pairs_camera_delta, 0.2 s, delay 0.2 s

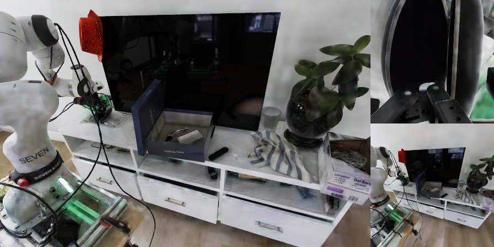R -584 -90 1316, -1 63 77, -99 -10 6, 43. Camera 714, -6 -82 -57

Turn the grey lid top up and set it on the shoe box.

position x=-1 y=-13 z=-19 rotation rx=-0.2 ry=-0.1 rz=+0.1 grip=+1
